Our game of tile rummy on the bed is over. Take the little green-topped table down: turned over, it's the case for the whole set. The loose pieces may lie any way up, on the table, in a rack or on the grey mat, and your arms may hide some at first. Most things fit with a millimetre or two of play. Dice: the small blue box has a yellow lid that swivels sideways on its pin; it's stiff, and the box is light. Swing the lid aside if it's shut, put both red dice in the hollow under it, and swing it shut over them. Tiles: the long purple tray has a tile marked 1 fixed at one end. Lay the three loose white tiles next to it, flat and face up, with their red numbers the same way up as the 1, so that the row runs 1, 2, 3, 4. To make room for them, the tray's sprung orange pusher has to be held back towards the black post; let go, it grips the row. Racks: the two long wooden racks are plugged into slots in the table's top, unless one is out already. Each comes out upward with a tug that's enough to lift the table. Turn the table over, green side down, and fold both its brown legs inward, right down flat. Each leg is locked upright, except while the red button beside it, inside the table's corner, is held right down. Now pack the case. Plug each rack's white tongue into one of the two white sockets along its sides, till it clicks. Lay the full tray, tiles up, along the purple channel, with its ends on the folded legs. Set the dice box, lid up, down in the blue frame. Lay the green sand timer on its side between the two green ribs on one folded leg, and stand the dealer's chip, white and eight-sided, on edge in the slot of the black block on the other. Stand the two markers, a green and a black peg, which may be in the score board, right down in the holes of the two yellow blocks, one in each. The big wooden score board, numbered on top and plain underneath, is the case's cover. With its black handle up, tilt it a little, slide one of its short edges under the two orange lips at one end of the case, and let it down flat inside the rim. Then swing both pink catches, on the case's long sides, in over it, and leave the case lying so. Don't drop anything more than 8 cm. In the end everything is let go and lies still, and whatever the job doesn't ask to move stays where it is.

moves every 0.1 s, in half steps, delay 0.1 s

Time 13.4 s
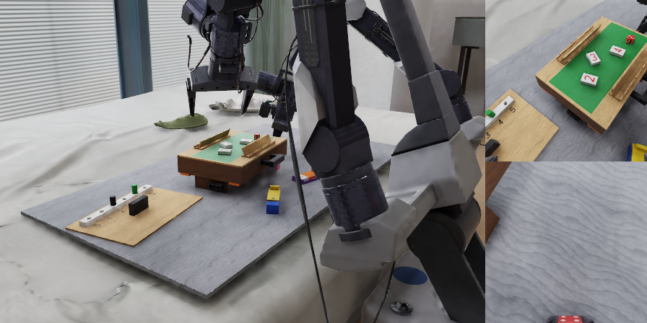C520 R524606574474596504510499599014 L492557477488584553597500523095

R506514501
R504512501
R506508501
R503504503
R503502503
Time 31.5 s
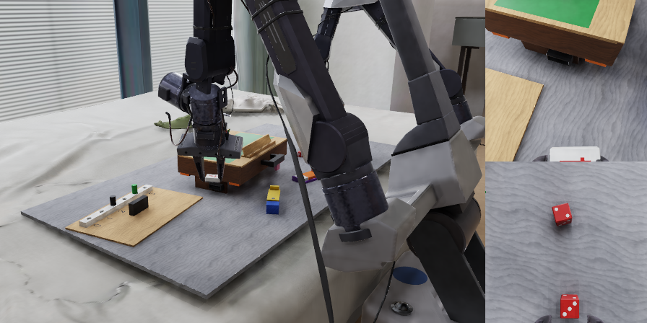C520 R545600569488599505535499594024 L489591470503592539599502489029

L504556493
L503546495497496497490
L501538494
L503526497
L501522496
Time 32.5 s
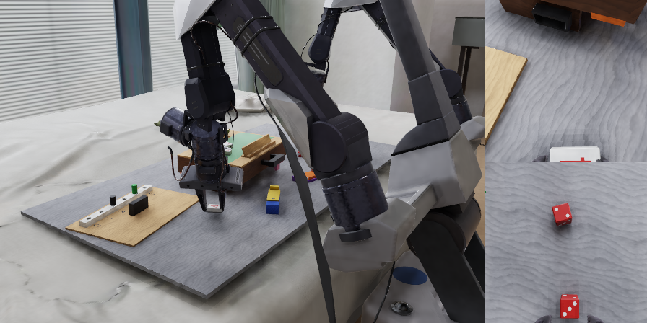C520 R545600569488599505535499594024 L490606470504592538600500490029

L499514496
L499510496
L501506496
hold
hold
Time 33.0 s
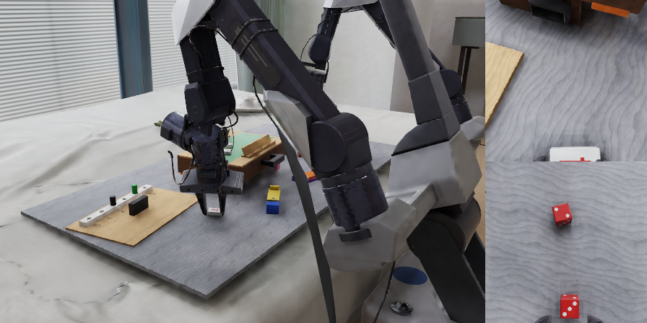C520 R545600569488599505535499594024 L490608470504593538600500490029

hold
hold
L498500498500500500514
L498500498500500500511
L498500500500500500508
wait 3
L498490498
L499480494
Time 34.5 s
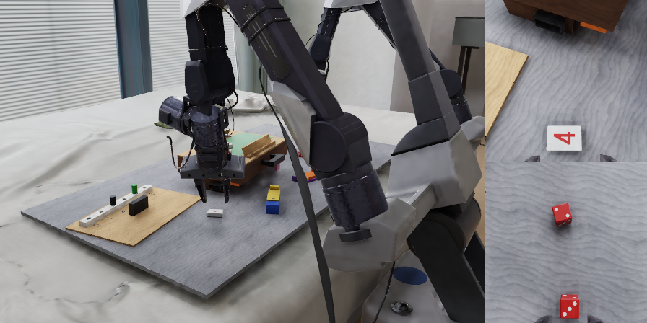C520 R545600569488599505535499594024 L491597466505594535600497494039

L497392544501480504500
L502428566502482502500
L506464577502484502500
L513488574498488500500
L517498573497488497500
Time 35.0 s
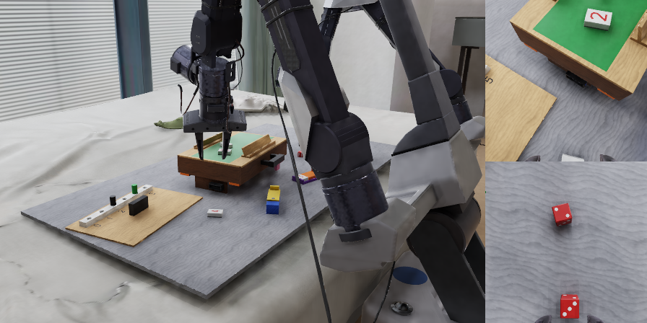C520 R545600569488599505535499594024 L489580478495594533599500514039

L516500577497484497500
L516502575498486500500
L516504575496488499500
L516504575497486497500
L514504575497486497500
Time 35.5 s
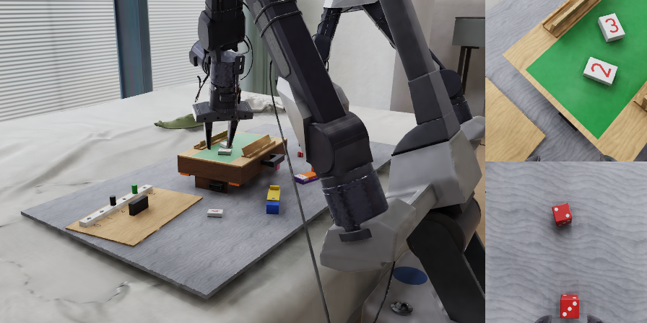C520 R545600569488599505535499594024 L491579495491595529595500531039

L515504573497486497500
L515504573496484499500
L516504569496486499500
L515504544497494497500
L513504536498496498500
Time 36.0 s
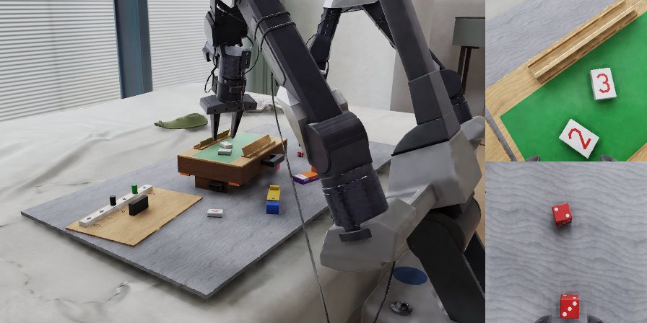C520 R545600569488599505535499594024 L493579511488596525590500544039

L509504535498492500500
L508500539500494500500
L510504529498496500500
L507502522498496500500
L508500520498496500500
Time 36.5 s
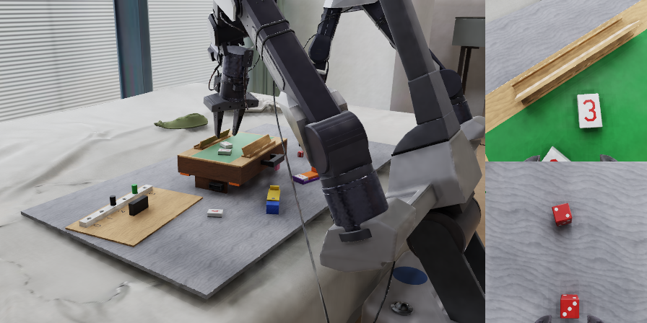C520 R545600569488599505535499594024 L494580518487596523587500550039

L506500518
L506500518500498500500
L506500518498496500500
L507500516
L508500510
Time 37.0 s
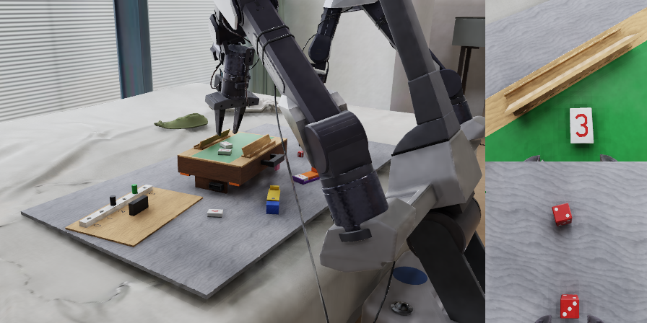C520 R545600569488599505535499594024 L494580522486597521585501553039

L505500503
L504498501
L504498501
L503498503
L503498503
L504498501
L504498501
L504498501
L503498503
L503496503
L503498503
L504498501
L497522516
L487544532502498500500
L488552526
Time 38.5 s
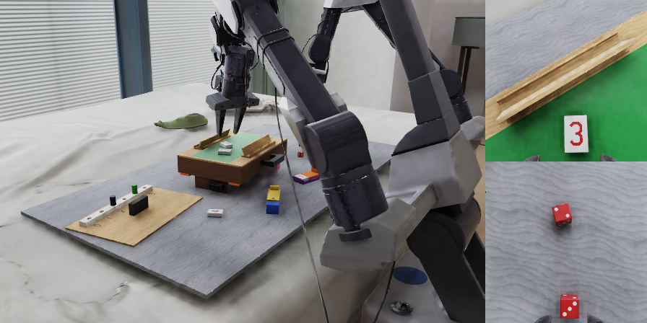C520 R545600569488599505535499594024 L494581525485597522584501554039

L494546511
L499526506
L499514504
L499506504500500498462
L500500502500500498462
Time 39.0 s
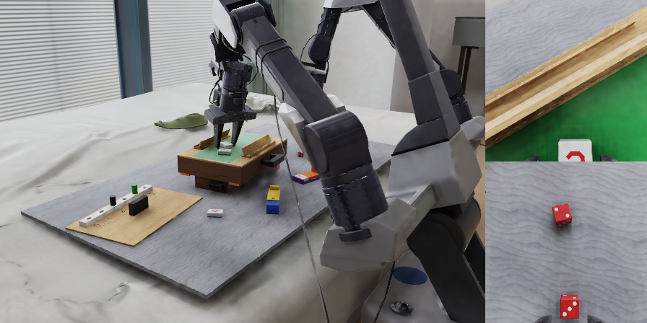C520 R545600569488599505535499594024 L493589527486597521584501554032

L498498502500500500476
L500500500500502500482
L500500500500502500482
L500500500500500500482
L500478500
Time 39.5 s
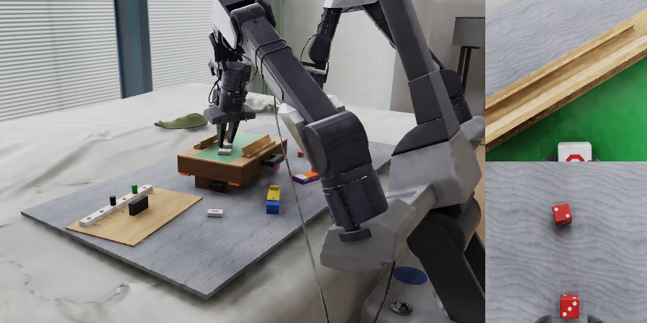C520 R545600569488599505535499594024 L493589528486597521584501554019

L500458500
L495446474
L489438448504504501490
L485456427
L477474425504502501490
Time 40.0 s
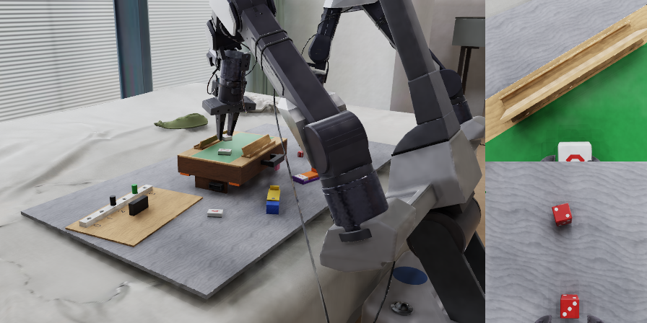C520 R545600569488599505535499594024 L492582521487597520585501552019

L481486426
L482490424502502500490
L484490425
L481488426502500502490
L481488428
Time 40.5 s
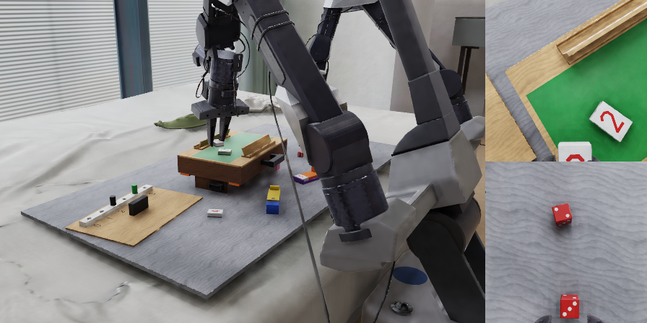C520 R545600569488599505535499594024 L488581502488597521587500550019

L483490427502502500490
L481492426
L481492426502500502490
L482492424502502502490
L483492427
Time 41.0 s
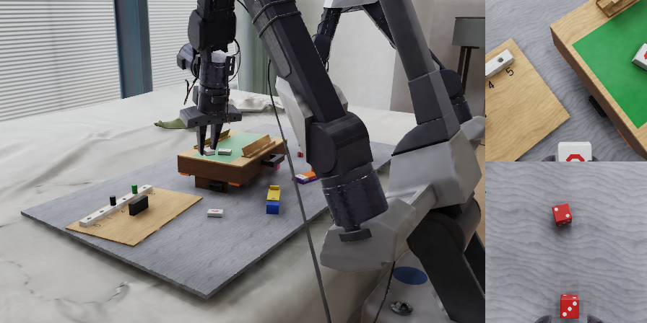C520 R545600569488599505535499594024 L485580484488597522588500547019

L481492426502500502490
L484494425
L484494425500500502490
L483502427
L481512428502500502490
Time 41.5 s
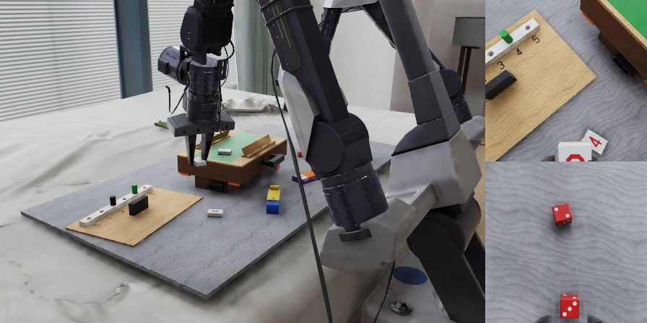C520 R545600569488599505535499594024 L481580467489597522590500544019

L484518431500500500490
L490540453
L493560476500500502490
L501574486
L506574489
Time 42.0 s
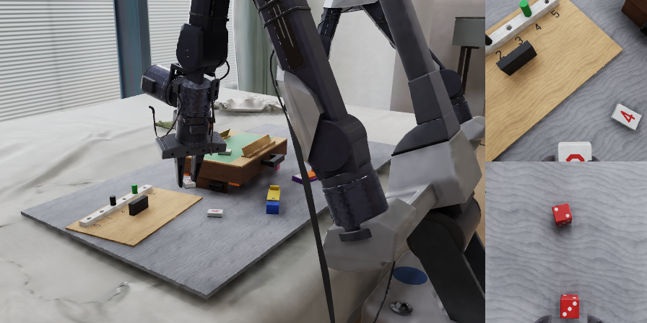C520 R545600569488599505535499594024 L478588456487596524590502543019

L505566495
L507554497499502496490
L507544497
L504536499
L502526498
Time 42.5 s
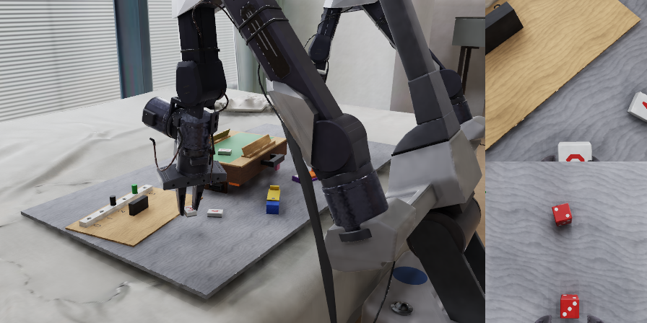C520 R545600569488599505535499594024 L478601455488596524590501543019

L502520498
L502516498
L502516498
L502518498
L502512500
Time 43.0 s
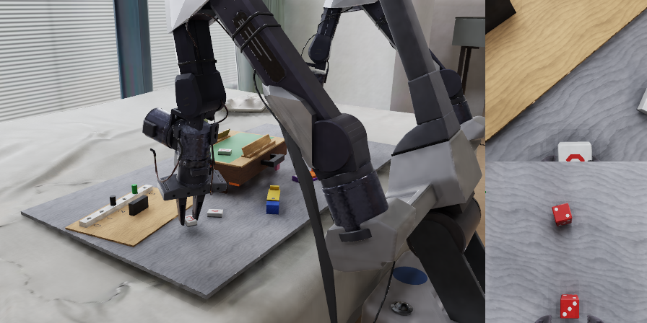C520 R545600569488599505535499594024 L478606455488597523590500543019

L504512499
L502512500
L502508500
L502504500
hold
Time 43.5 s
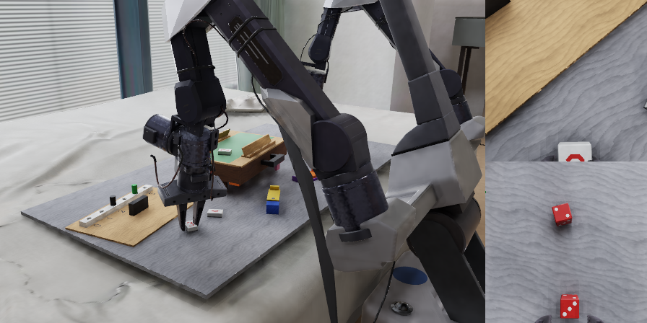C520 R545600569488599505535499594024 L478608455489597523590500543019

hold
L502500502500502500514
L500500502500502500511
L500500502500500500508
hold
hold
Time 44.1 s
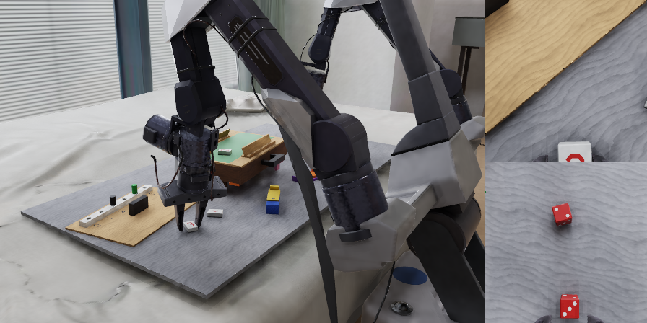C520 R545600569488599505535499594024 L478609455489597523591500542029

hold
L502490498
L503480497
L503458495
L501440496
L503444525499508504518
L506458557499518504518
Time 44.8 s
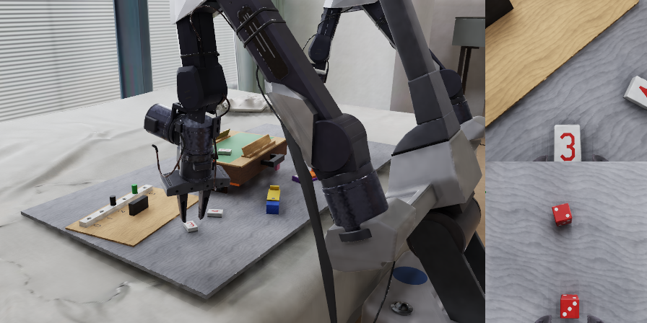C520 R545600569488599505535499594024 L480602453491597521591499542032

L509468570500520502510
L514472568498520500500
L515472571498520500500
L514474568500518500500
L516474567498518500500
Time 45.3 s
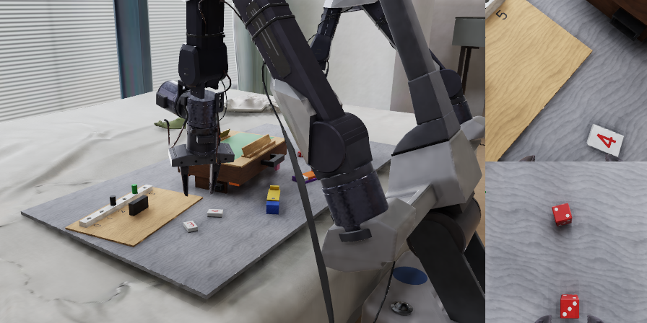C520 R545600569488599505535499594024 L483595468493598520596501527046

L518474569496520499500
L516474569498520500500
L516476567498518500500
L518476567496520499500
L519478565497518497500
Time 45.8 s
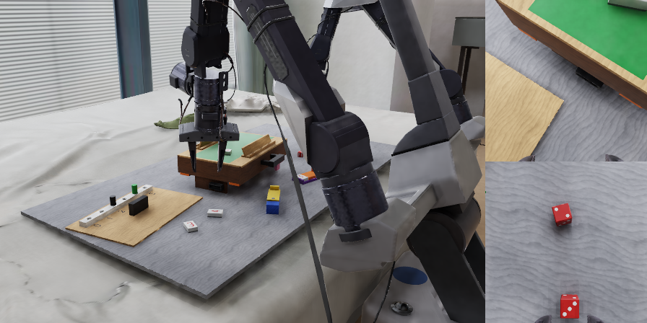C520 R545600569488599505535499594024 L486588484496598518599502512046

L519480565497518497500
L517480565496520499500
L517480563498518500500
L512490539498512500500
L512492529498510500500
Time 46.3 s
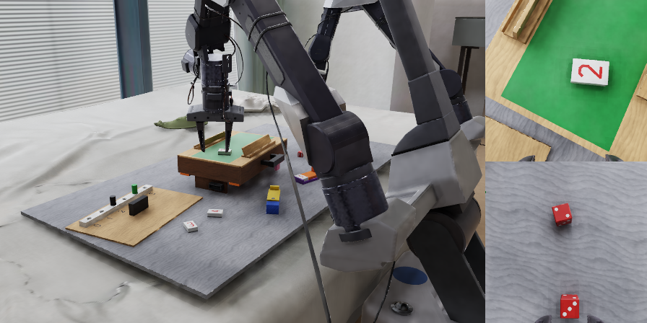C520 R545600569488599505535499594024 L489583499499599516600501498046

L510490529498510500500
L509490533498510500500
L507492526498508500500
L508496520498506500500
L507496516
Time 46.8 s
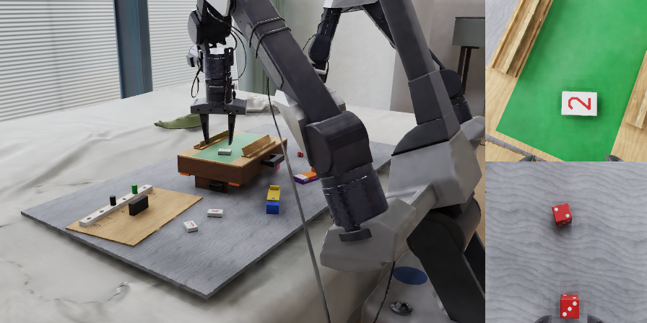C520 R545600569488599505535499594024 L491581505501599514600500492046

L507494516500506500500
L505494515500506500500
L505494515498506500500
L506496511
L505498507
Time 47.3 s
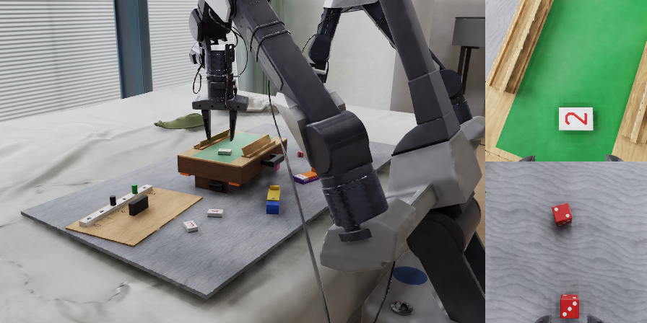C520 R545600569488599505535499594024 L492579508502599513599500488046

hold
hold
hold
L504524517
L505548534
L507556526
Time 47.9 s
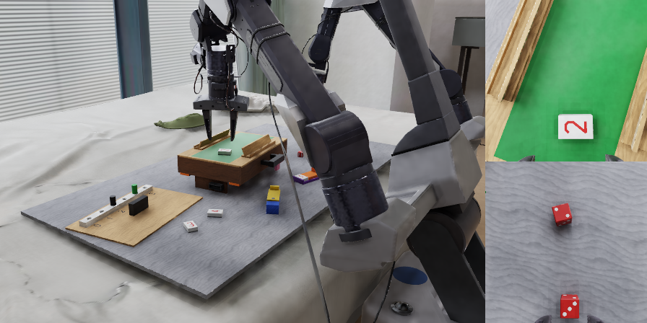C520 R545600569488599505535499594024 L492581510501599513599500487046

L506548511
L503528503
L500516502
L500508500500500500460
L498504500500500500460
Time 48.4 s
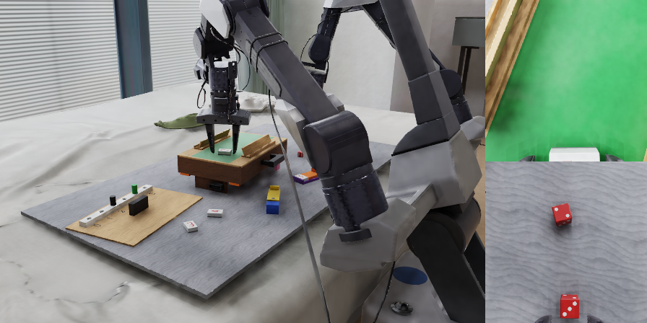C520 R545600569488599505535499594024 L493589514502599513599500487039

L498502500500500500468
L498502500500500500472
L498502498500500500472
L498502498500500500472
L498482500
L498462500
L505432487
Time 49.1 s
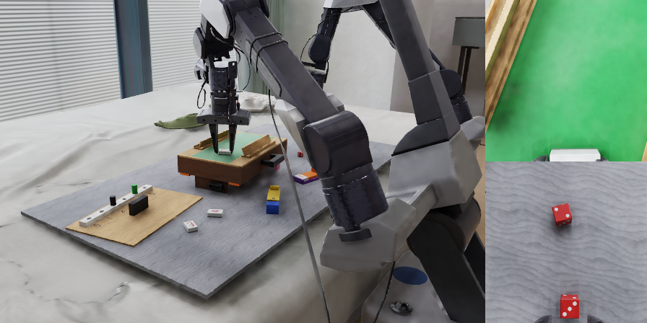C520 R545600569488599505535499594024 L493588513502599511599499486029

L509406475
L518428455
L521462439
L528486426
L516492454
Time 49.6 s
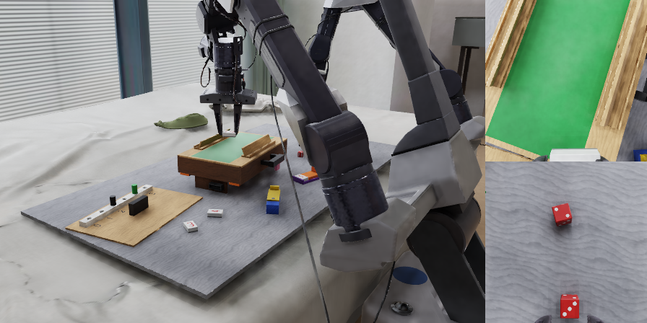C520 R545600569488599505535499594024 L497576503502599512599500486029

L516490456502496500490
L520492447
L529494424
L516492456
L515490458
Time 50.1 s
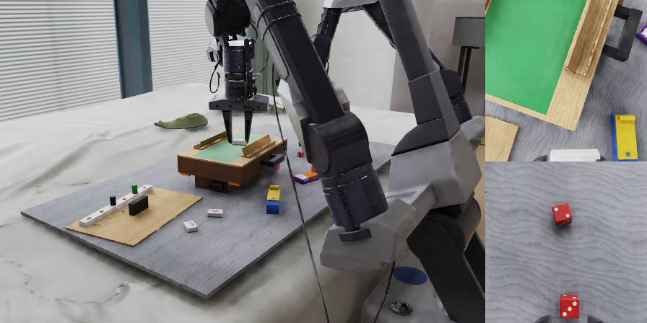C520 R545600569488599505535499594024 L503576489502599511599499487029

L520494447
L529496424
L516492456502498500490
L515492458
L520496447503496503490
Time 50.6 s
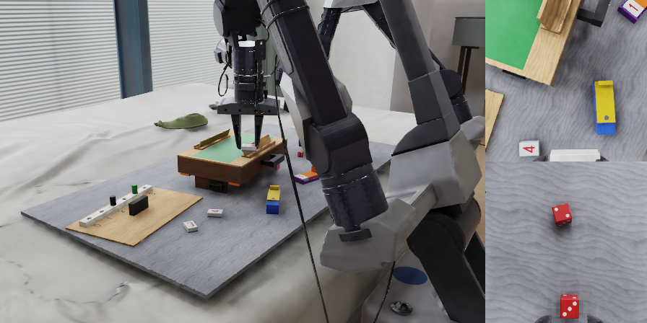C520 R545600569488599505535499594024 L507575477502599512599499488029

L529498424
L516494454
L512514466
L514536462
L520546445
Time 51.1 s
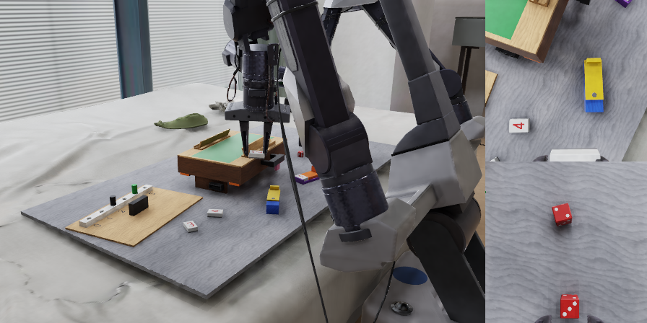C520 R545600569488599505535499594024 L512577466500599514599501490029

L511556468
L503568488500496500490
L502580492
L503554488
L502548490
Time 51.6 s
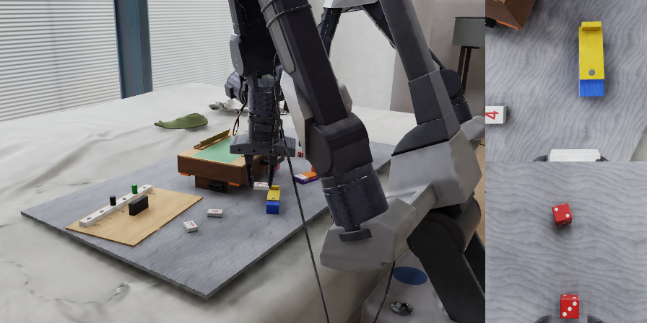C520 R545600569488599505535499594024 L513591461500599514600501490029

L500550498
L504554493
L505546489
L502536492
L501526494
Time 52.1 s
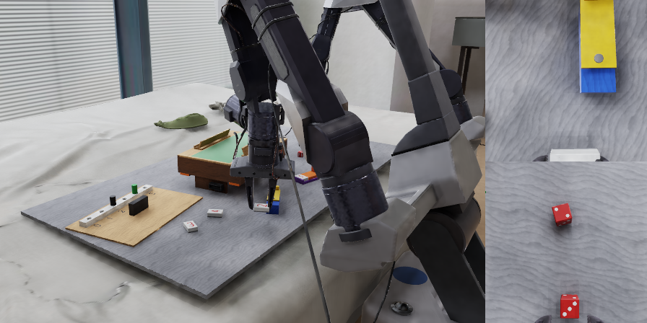C520 R545600569488599505535499594024 L513602461500599513600502491029

L501522496
L501518496
L501518496
L501516494
L501512496
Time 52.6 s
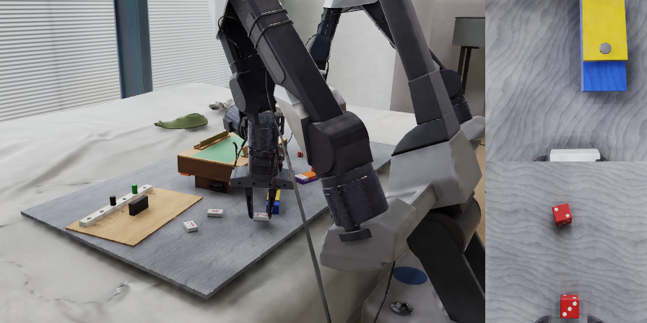C520 R545600569488599505535499594024 L513606461500599513600501491029

L501512496
L500512498
L501508496
L501504496
L501504496
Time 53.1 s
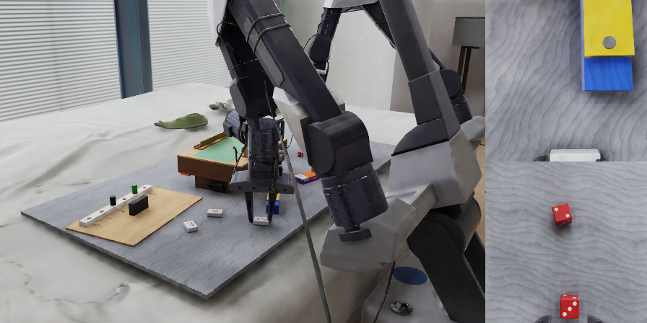C520 R545600569488599505535499594024 L513608461500599513600501491029

L501504496
L501504496
L501504496
L501504496
L501504496
L501504496
L501504496
L501504496
L501504496
L501504496
R498470500499490506476 L500502498
R498438500498482510476
R498420502497482514489 L500500500
R489420495496476518500 L500500498498500498514
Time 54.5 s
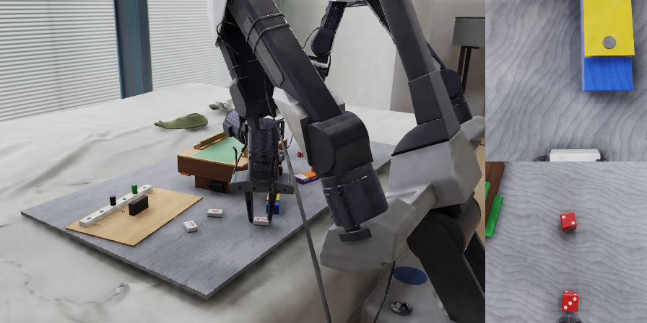C520 R545594569484599503527501596000 L513608461500599513600501491029

R484424488496470520500 L500500498498500498511
R474444480495470521500 L500500498500500500509
R467462474495470521500
R460480469496470520500 L498490500
R456492466496470520500 L498480500
